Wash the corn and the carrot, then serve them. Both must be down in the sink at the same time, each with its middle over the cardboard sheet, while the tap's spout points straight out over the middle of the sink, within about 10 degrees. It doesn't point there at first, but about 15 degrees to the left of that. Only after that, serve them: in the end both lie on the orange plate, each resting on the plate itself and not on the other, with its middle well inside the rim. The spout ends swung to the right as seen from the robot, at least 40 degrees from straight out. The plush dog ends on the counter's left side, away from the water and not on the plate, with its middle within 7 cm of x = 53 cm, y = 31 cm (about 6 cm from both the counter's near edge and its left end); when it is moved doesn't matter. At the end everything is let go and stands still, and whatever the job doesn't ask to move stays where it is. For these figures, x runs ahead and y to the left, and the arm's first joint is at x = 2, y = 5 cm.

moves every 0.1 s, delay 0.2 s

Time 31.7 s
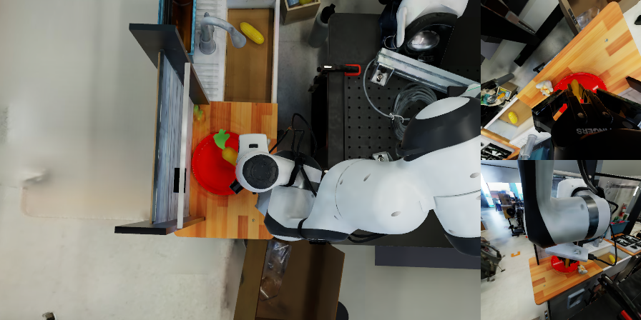C586 R502806272495600507431502428021e573651259

R503487532499521501490
R503488535499523501490
R503488529499519500490
R503489532498520500490
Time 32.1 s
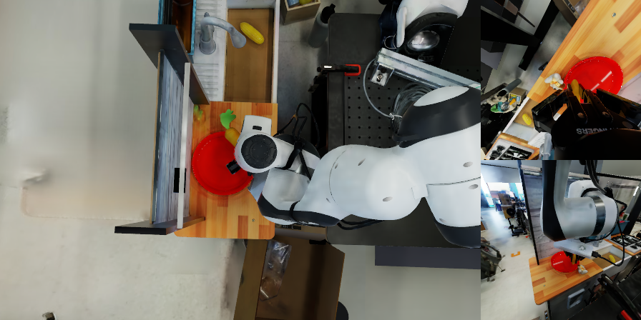C586 R502806283495600508419501442021e571651263

R503490535498522500490
R503491529498519500490
R503492532499521500490
R503494535499523500490
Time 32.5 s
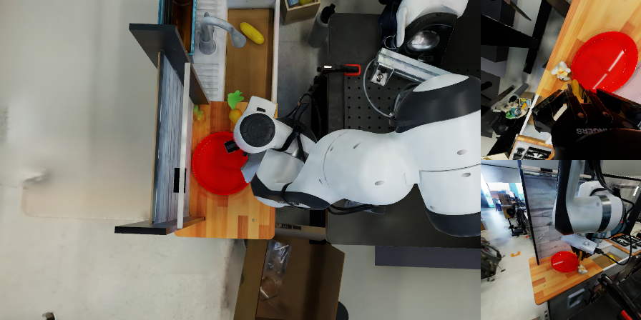C586 R502805294497600509409501458021e569651267

R502495528499519500490
R502498532499517500490
R501500535499515500490
R499501540499515500490
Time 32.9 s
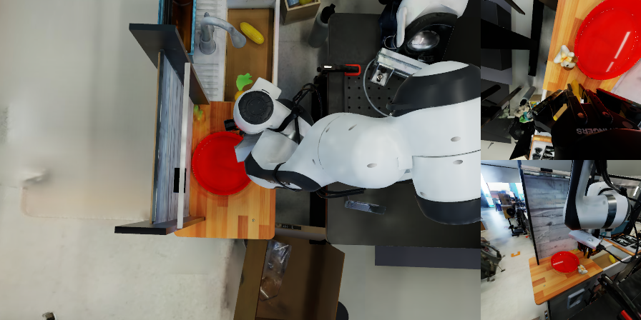C586 R503805305498600509403501476021e567651271

R497500530499511500490
R496501531499511501490
R495502532499511501490
R496504537499512501490
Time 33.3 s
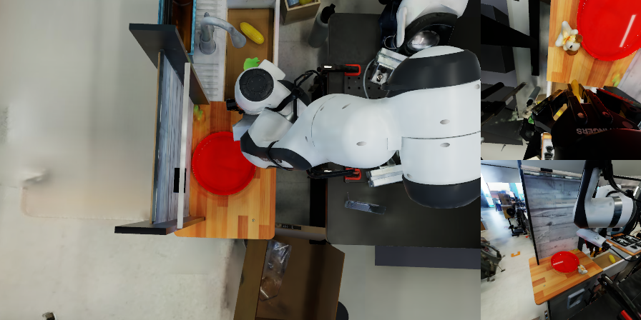C586 R504806317500600509401501487021e565652276

R495503530499510500490
R495510530499510500490
R494516530499511501490
R494517527500511501490
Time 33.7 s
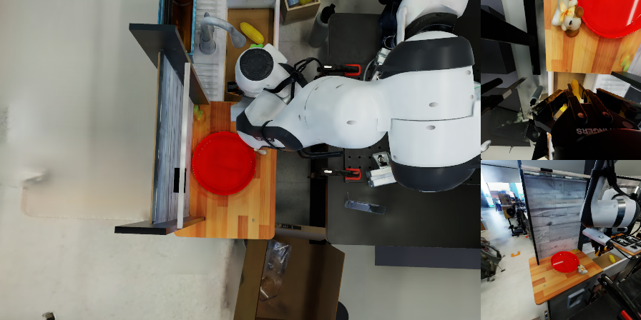C586 R505808328501600509400501496021e562655282

R494528520499508501490
R493537511499505501490
R491532503499504501490
R490536500500503502490
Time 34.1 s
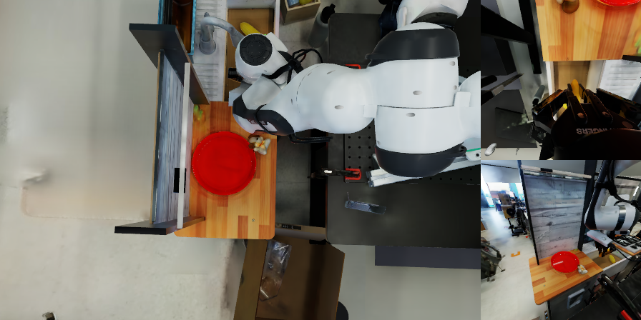C586 R506814337502600509400502503021e559660287

R489537499501502502490
R488531499501502503490
R488530500501502503490
R488527501501503503490
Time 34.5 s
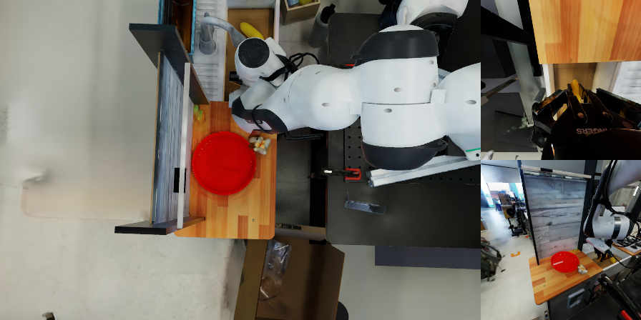C586 R506825337503600508400503504021e557669289

R487523502501503503490
R487520502501503503490
R488514501501502503490
R488511501501502503490
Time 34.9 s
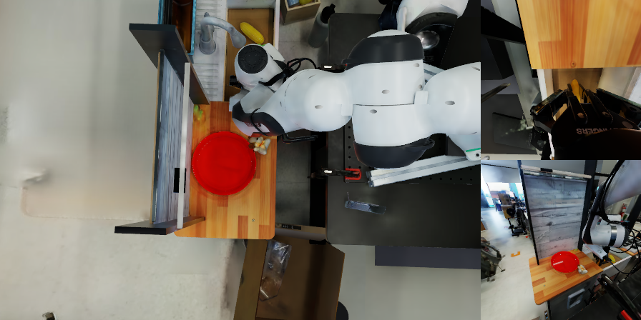C586 R506834337504600508400503504021e556677291

R489509501501503503490
R489507500501503503490
R489507500501503503490
R490507500501502503490
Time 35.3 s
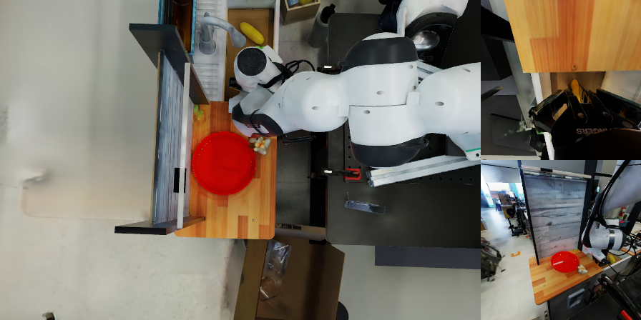C586 R506839337504600508400503504021e555682291

R490506501501502503490
R490504501501503503490
R490501501501503503490
R490498501501503503490
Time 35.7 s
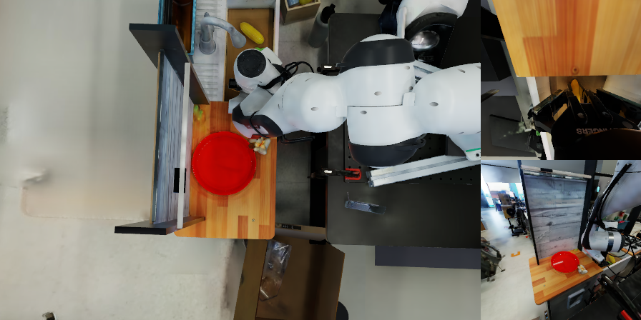C586 R506842337504600508400503504021e555685292

R491497500501502503490
R491497500501502503490
R492497500501502503490
R493497500500502502520
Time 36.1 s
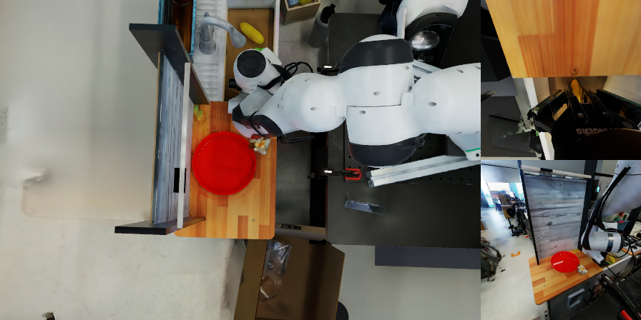C586 R505842337503600508400503504021e555685292

R496497500500501501520
R498498501500501500520
R500498500500500500512
hold
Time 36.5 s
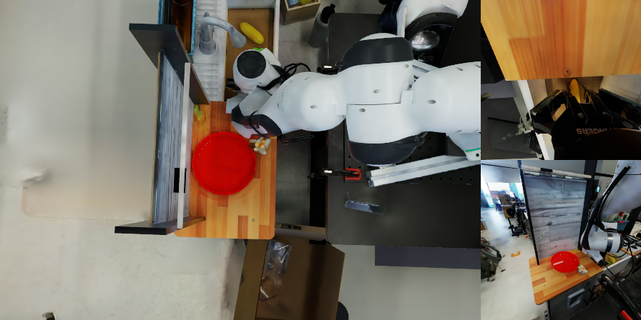C586 R503842337501600508400500506033e555686293

R501498499
R501498499
R501498500
R501498500
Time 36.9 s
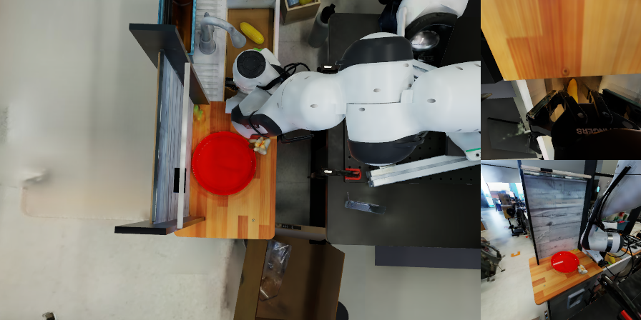C586 R503842337501600509400500506041e555686293

R501498500
R501498500
R501498499
R502499499
R502499499
R503499499
R503499500
R502499500
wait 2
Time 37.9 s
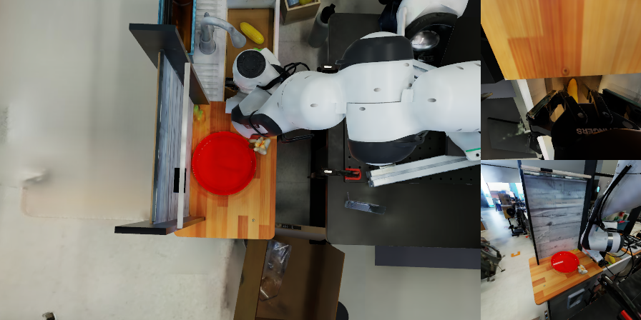C586 R503842337501600508400500506041e555685293

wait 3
R500487500
R500473500
R500450500
R500432500
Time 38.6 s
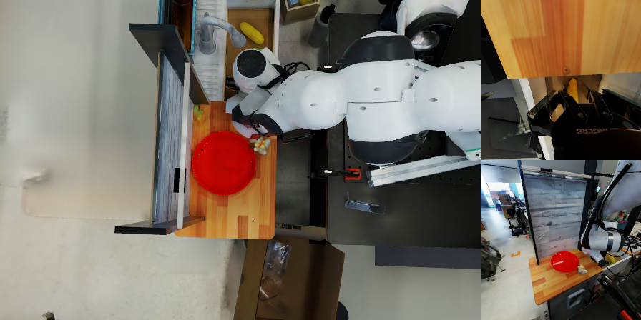C586 R503841337501600508400500506041e555683293

R500425502502493500492
R501424501502487499492
R502430502503480498484
R501435505504476498490
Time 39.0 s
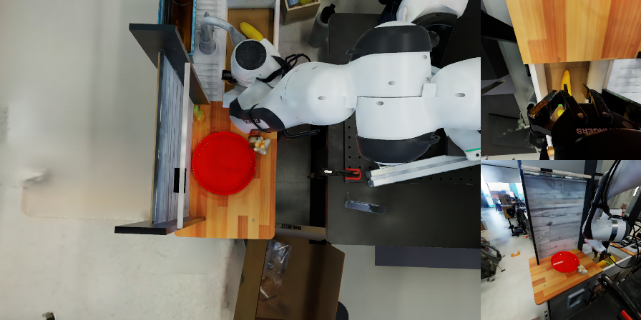C586 R500824339498599510400498504036e557670292

R498441508505474498483
R494445510506473499491
R488450512506474500484
R484454514506474500491
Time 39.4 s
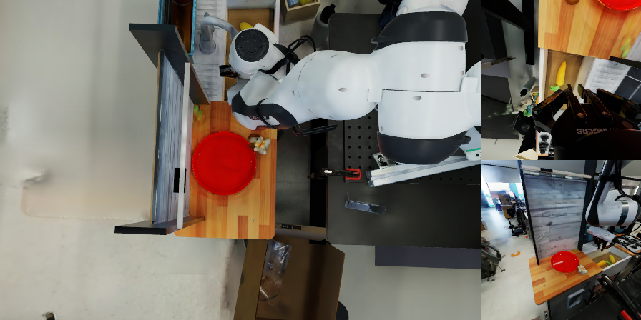C586 R498805340496599514402499480017e561655290

R485463516505479501489
R488471517505483501500
R495482518503489500500
R500491521502492500500
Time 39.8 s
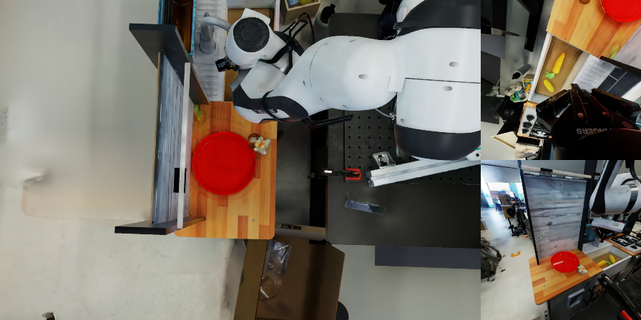C586 R494793344492598516409500458002e564646291

R501496517502495500500
R502497516502495501500
R501497513501495501500
R500497512501494501500
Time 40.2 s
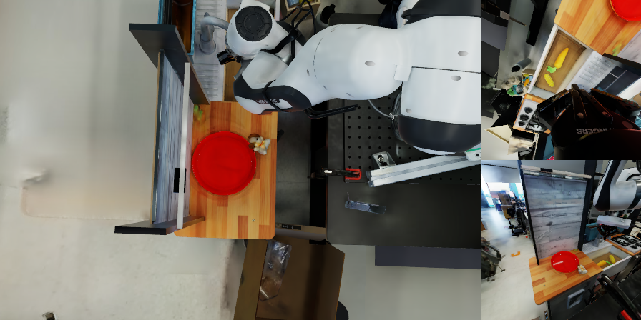C586 R495790349492598517412501452001e565644294

R498497509501495502500
R498496509501496502500
R498497509501496502500
R499497510501495501500
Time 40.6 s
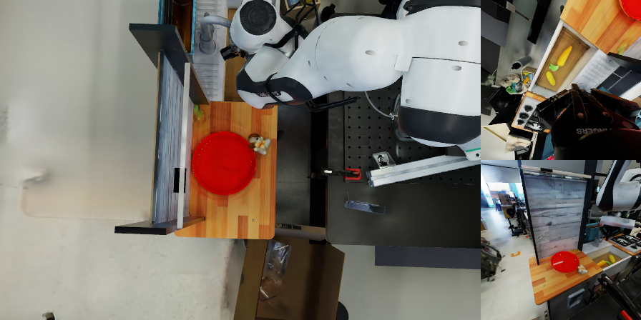C586 R497790351491598517414501449001e565644296

R499497511501495501500
R498496509501496501500
R496496507501497502500
R495496504501498502500
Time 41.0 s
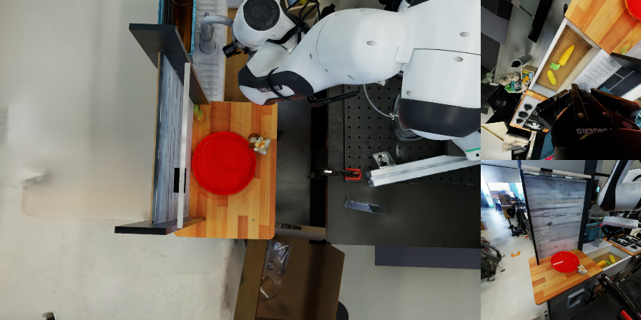C586 R498790353491598517416501446001e566643298

R495497503
R495497503
R495498503
R496498503
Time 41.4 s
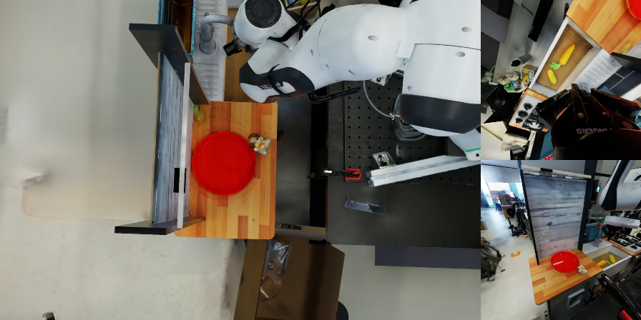C586 R498790354490598517416501445001e566643299

R497499502
R497499502
R498500501
hold
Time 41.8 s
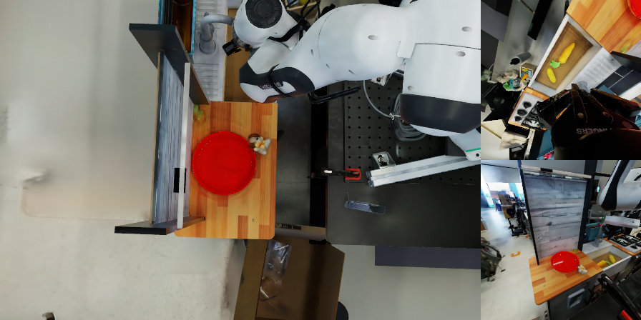C586 R498789355489598517417501444001e566642299

hold
hold
hold
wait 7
R503501510500496500500
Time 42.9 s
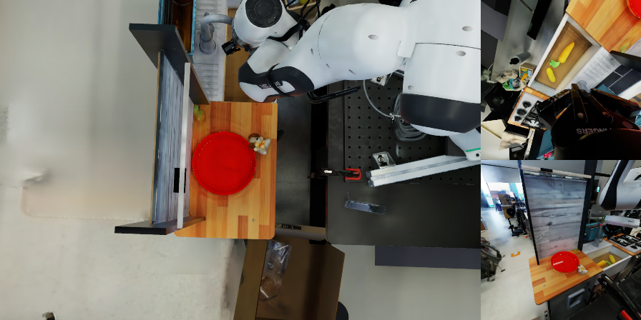C586 R497789355489598517417500444001e566642300

R505502520500493500500
R506501532500489500500
R505500540500487500500
R500499543500486500500
R496498540500486500500
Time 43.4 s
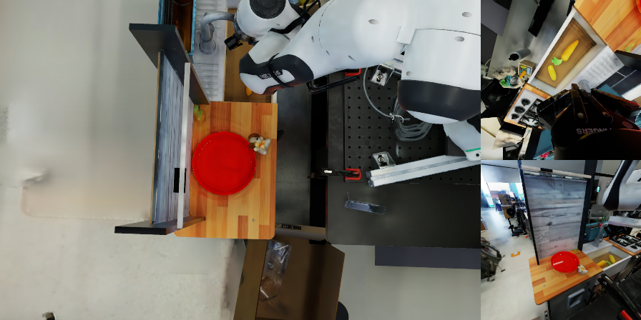C586 R498790360487598516421500438001e566643305

R494499528500489500500
R492500521500490499500
R491503515500490498500
R491505513500491498500
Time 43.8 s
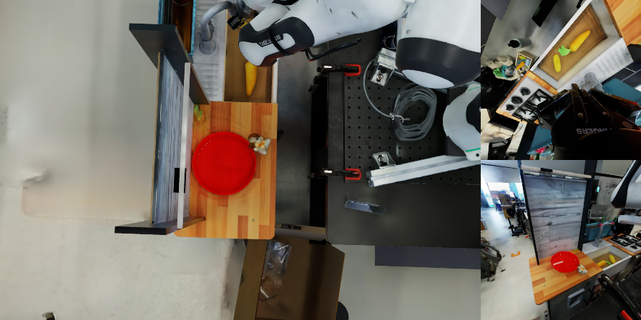C586 R498788373484598515429499429001e568643316

R492507512500492497500
R495508510500494497500
R496508508500495497500
R496508507499496497500
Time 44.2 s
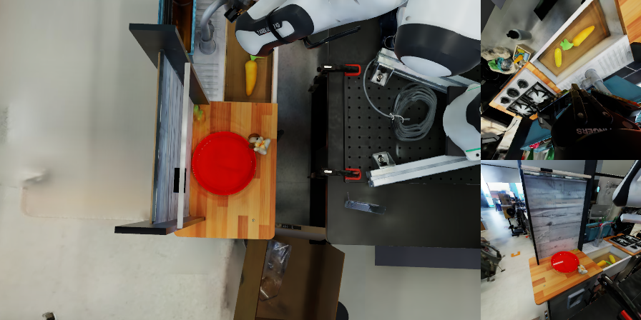C586 R495787377482597514435499424001e568644319

R496507506499496497500
R496507507499496497500
R496507508500496498500
R498507505500497498500
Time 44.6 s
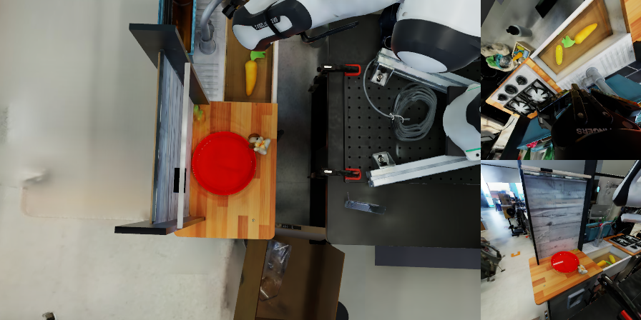C586 R493788380482597513437499422001e568645321

R500508503500498497500
R501507500499498497500
R501507499499498497500
R502507499499498497500
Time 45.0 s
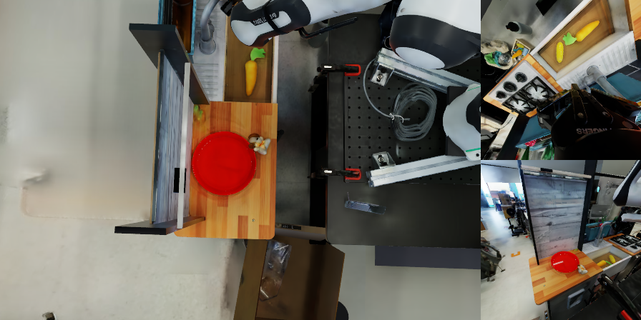C586 R492788381481597513439499421001e568646322

R502507500500499497500
R502506500
R501504500
R501502501
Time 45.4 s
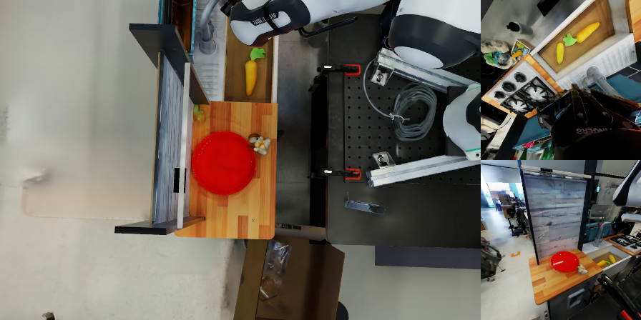C586 R492789381483598512440500420001e568647323

hold
hold
hold
hold
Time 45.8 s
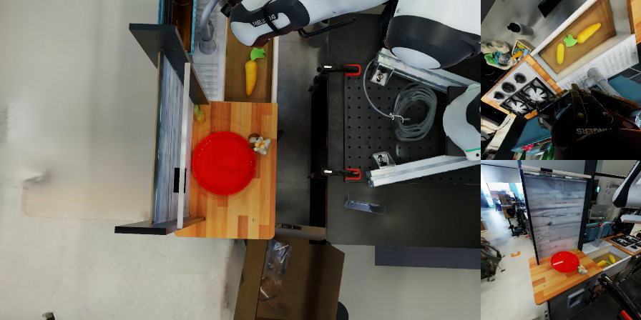C586 R492790381484598512440500420001e567648323

hold
R500499498
hold
hold
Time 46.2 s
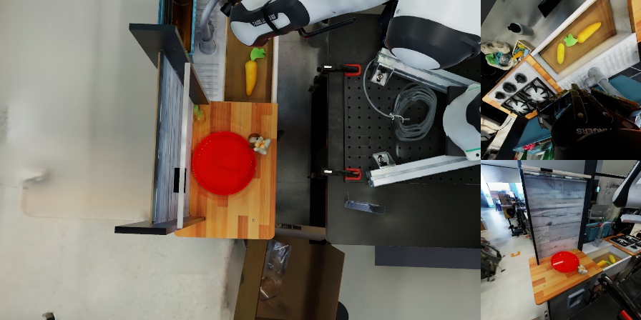C586 R492790382484598513440500420001e567648323

hold
R502500500
R502500500
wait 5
R511505495499501499514
R519509490499501499507
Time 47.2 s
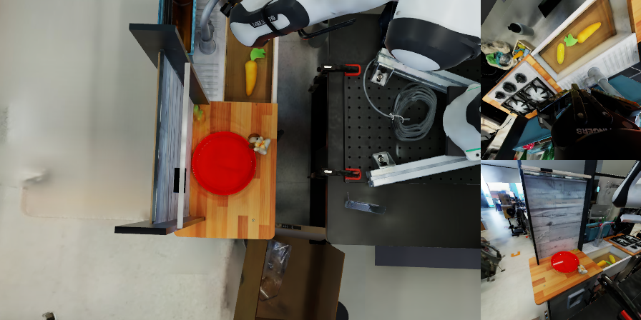C586 R492789381484598513440501420001e567648322

R524521492499503498527
R524530495500504498518
R520534498501504499520
R514540503501504500533
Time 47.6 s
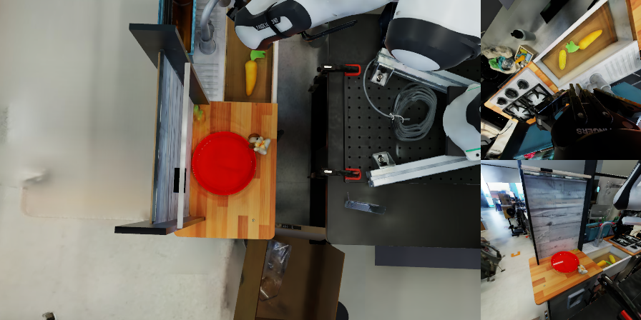C586 R498794380488599512439502421015e567648322

R510545506501504500524
R506545508501505501523
R498533509501504502515
R493530508501503503507
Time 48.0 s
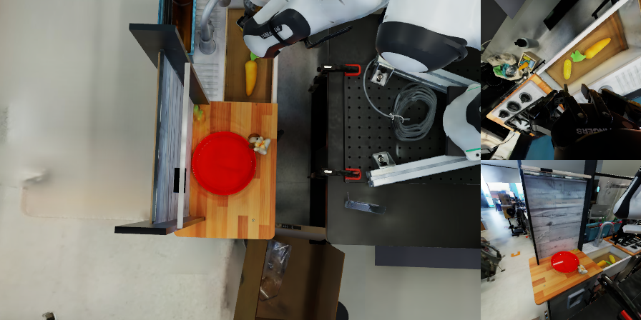C586 R506805379493599512437505423042e565654323

R490527507501502504500
R489525506500501504500
R489524506500501504500
R490521506501501504500
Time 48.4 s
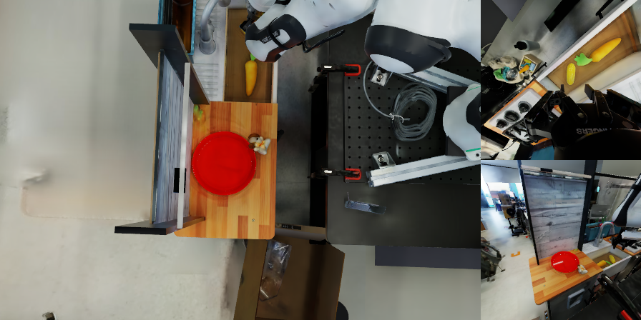C586 R508813380494599512435506424053e563661325

R489515506501501504500
R489513505501501504500
R489512504501501504500
R490512504501501504500
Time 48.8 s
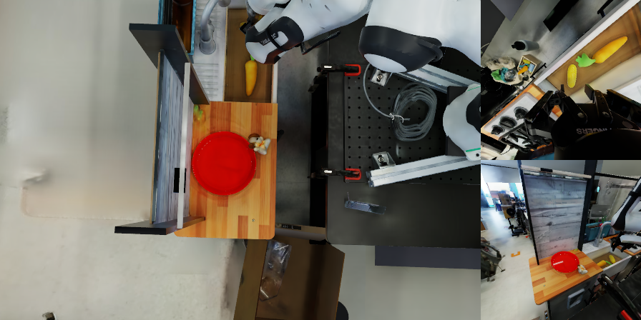C586 R508818380494599512435505424053e562665327

R490513504501501504500
R491513504501501504500
R491511504501501504500
R491508504500501504500
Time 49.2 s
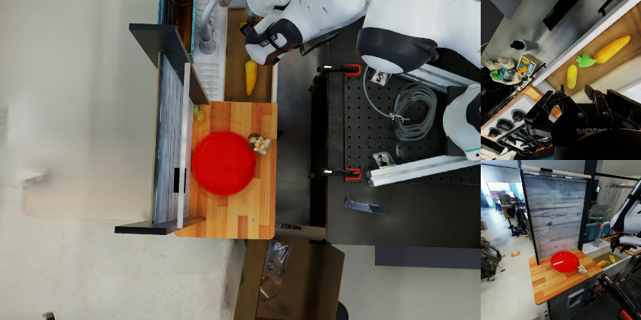C586 R508821380494599512435506424053e562667327

R490506504500501504500
R490504504500501504500
R491503504501501504500
R491503503501501503500
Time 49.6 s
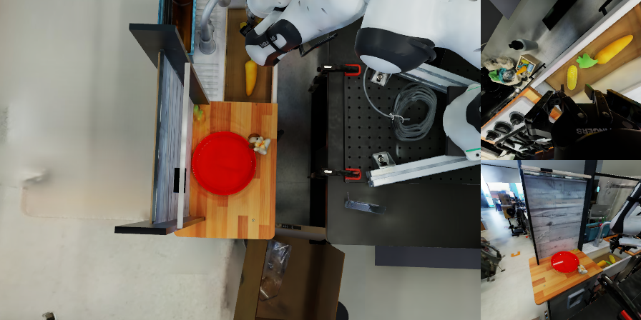C586 R508823380494599512435505424053e562669328

R493503502
R495503502
R498502501
hold
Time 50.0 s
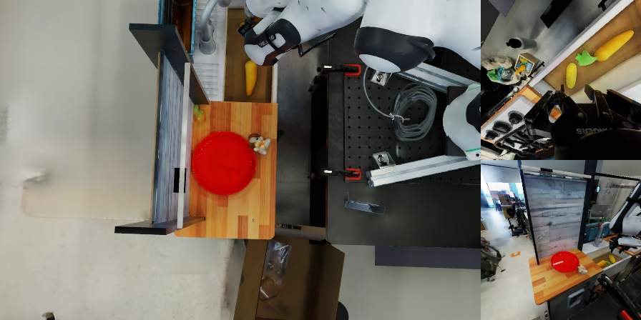C586 R506823381492599513434504425053e562670328

hold
hold
hold
hold
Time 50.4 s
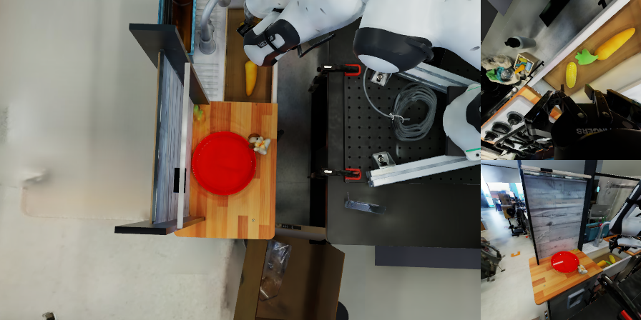C586 R506824381491599513434504425053e562671328

hold
hold
hold
hold
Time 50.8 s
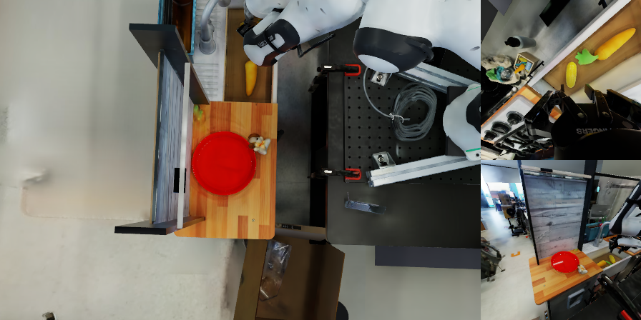C586 R506824381491599513434504425053e562671328

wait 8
R500507499
R500516500
R500527500
R499535501
R498533503
R496532504
R494529505
